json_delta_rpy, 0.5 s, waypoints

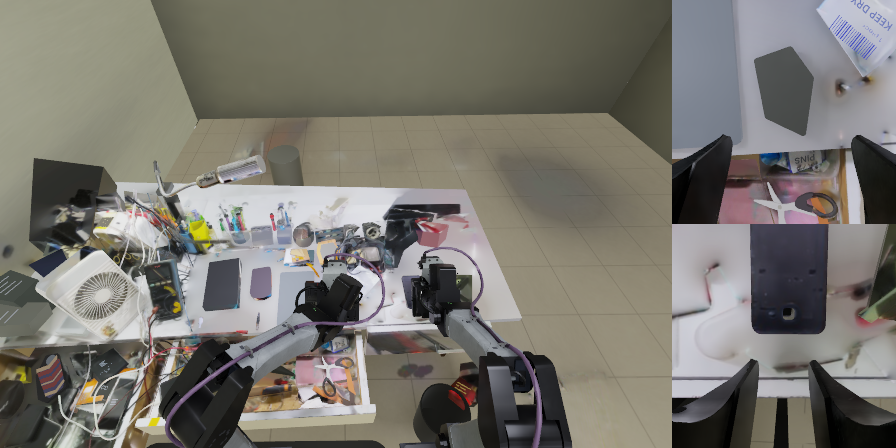R 358 -233 66, 68 1 -73, 1 -100 0, 35. L 346 24 100, 77 -2 -64, -4 -100 -2, 84. Camera -88 14 886, 69 -1 -73, -3 -100 -1

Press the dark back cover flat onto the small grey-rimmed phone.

{"right": {"grip": 0.39}, "left": {"position": {"x": -6.2, "y": 5.0, "z": 9.9}, "rotation": {"roll": -1.1, "pitch": 0.2, "yaw": 0.9}, "grip": 0.98}}
